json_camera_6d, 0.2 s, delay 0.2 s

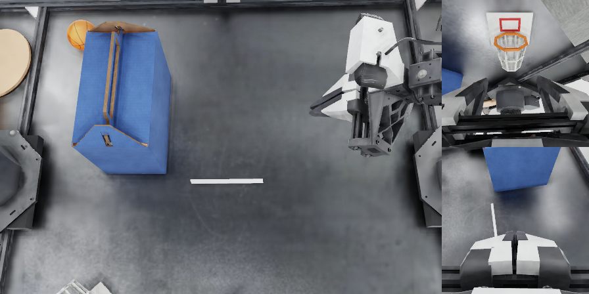R 142 -56 582, -65 11 75, 18 -94 29, 0. L -232 266 595, -31 -4 95, -72 66 -21, 77. Camera 781, -2 -30 -95
{"right": {"position": [0.142, -0.056, 0.582], "rotation": [-0.738, -0.327, -0.590, 0.181, -0.939, 0.294], "gripper": 0.000}, "left": {"position": [-0.232, 0.266, 0.595], "rotation": [0.613, 0.754, 0.236, -0.725, 0.656, -0.211], "gripper": 0.077}}

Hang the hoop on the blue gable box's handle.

{"right": {"position": [0.142, -0.056, 0.582], "rotation": [-0.738, -0.328, -0.589, 0.183, -0.938, 0.294], "gripper": 0.000}, "left": {"position": [-0.233, 0.270, 0.616], "rotation": [0.619, 0.750, 0.233, -0.727, 0.660, -0.192], "gripper": 0.078}}
